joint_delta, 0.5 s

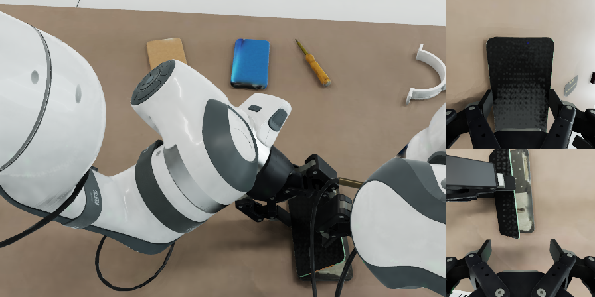R joints -6 -24 41 -155 38 143 8, 348 -153 90, 11 21 -97, -3 -98 -21, 88. L joints -37 22 -14 -119 -67 159 10, 436 -105 31, 3 -63 -78, 8 -77 63, 78. Camera 9 4 717, 62 4 -79, 7 -100 1

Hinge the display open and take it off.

R532535325530703401255500 L638452437434123335911490
